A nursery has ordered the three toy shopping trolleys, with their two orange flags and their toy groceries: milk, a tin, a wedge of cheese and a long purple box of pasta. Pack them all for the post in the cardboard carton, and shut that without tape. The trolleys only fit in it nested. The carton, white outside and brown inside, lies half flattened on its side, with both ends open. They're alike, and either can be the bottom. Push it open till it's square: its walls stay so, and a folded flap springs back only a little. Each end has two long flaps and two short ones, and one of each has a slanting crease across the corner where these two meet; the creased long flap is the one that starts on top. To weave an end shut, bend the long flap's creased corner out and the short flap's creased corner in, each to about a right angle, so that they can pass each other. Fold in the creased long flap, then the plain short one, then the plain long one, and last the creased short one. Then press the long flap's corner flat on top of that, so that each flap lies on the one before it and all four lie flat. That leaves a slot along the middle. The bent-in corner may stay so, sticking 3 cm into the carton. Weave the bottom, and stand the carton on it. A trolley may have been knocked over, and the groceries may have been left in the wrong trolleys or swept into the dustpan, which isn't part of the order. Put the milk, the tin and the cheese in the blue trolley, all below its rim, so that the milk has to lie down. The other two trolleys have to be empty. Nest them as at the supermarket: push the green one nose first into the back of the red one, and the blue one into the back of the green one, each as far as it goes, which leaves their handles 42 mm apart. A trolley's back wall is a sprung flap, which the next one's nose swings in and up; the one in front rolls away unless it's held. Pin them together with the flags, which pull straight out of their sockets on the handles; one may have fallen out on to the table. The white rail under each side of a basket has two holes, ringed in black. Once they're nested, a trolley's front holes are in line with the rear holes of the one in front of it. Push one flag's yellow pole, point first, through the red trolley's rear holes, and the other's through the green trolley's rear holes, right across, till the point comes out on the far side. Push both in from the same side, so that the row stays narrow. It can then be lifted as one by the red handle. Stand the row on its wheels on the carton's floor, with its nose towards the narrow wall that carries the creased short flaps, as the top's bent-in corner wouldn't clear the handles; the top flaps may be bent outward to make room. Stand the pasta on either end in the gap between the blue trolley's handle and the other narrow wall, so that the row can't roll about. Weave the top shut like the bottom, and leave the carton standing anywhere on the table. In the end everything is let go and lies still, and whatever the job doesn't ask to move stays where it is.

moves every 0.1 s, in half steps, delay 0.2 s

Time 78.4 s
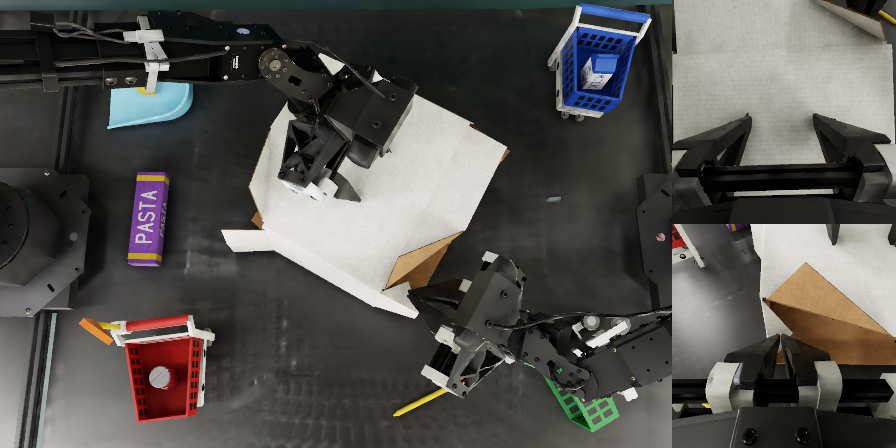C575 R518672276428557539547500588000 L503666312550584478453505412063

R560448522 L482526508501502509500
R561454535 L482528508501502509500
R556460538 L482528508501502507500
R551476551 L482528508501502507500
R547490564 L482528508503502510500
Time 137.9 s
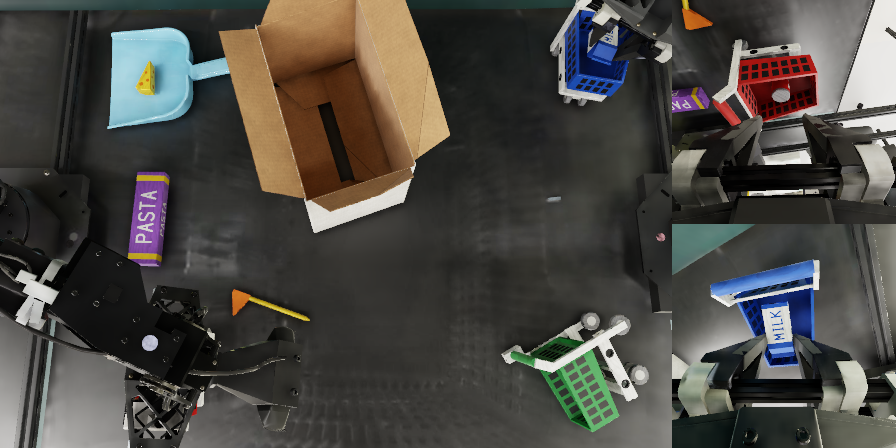C575 R580675358484597519592522467027 L446664253467594496493493400042

R498496510521470506490
R501494509511490504490
R503494510506500502490
R503492510
R503492508
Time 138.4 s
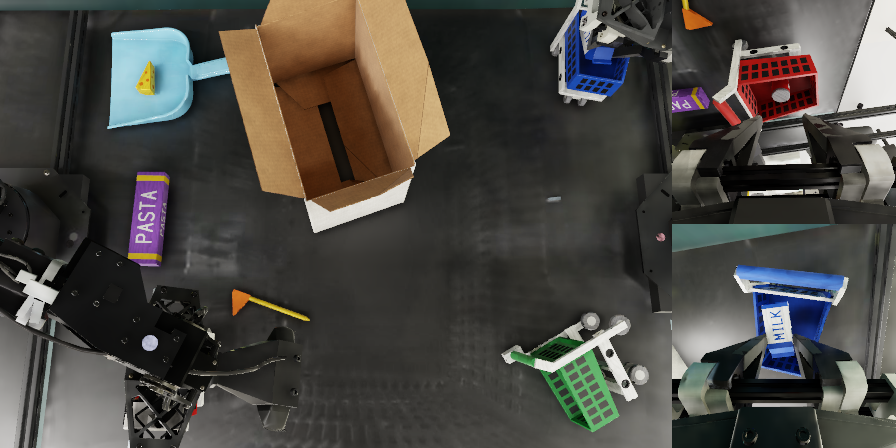C575 R580675359477594526596526491027 L446664253467594496493493400042

R503492508
R501494507
R500496504
hold
hold
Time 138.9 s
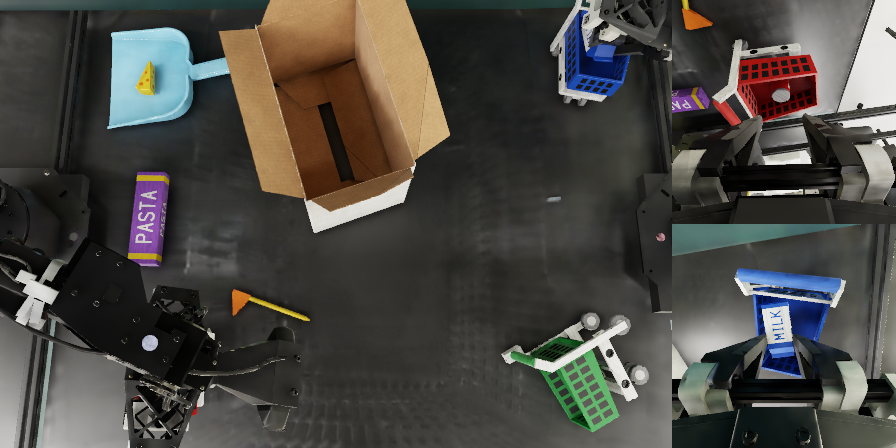C575 R580675359476593527596527491027 L446664253467594496493493400042

R499500502495508507490
R497502503488514513490
R497504501484520517490
R497506501482522519490
R495506502486516514490
R493510501490510509490
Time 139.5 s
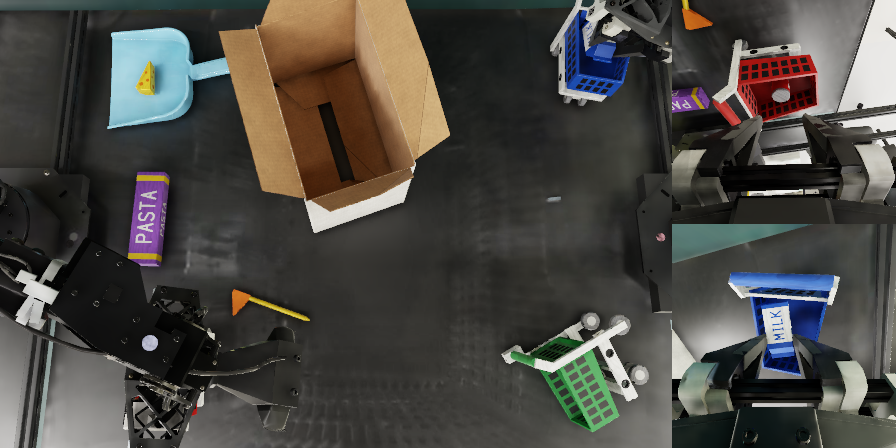C575 R580675359471593523592534479027 L446664253467594496493493400042

R492510503496504505490
R494512504
R496514500
R496518499
R500516496
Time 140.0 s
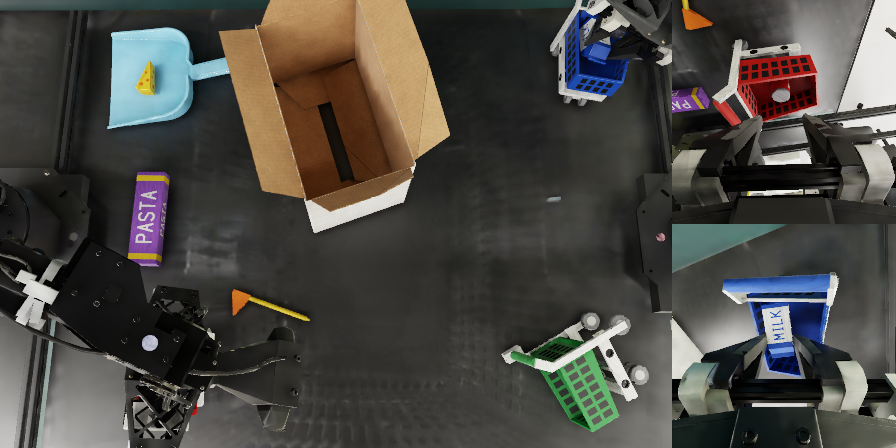C575 R579677360468592522589537474027 L446664253467594496493493400042

R498512495
R499508493496500499514
R500508494496500499506
R498508495
R498508495
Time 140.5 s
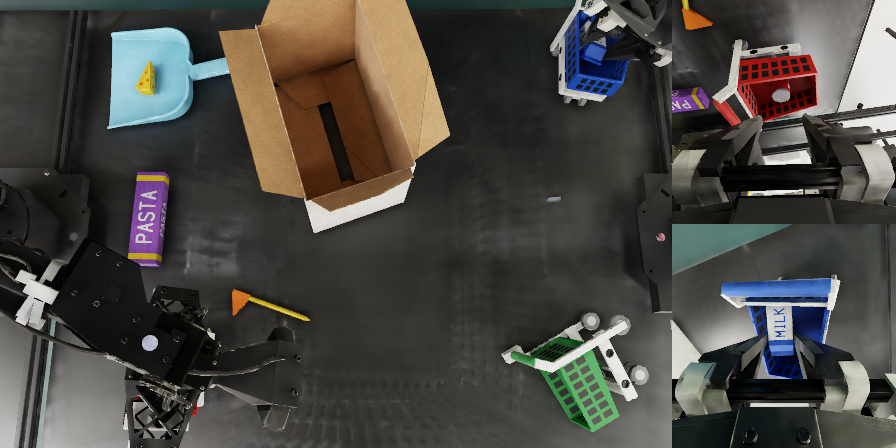C575 R579678360468592522589537474034 L446664253467594496493493400042

R499506493
R500504496
R500502496
R499502497
hold
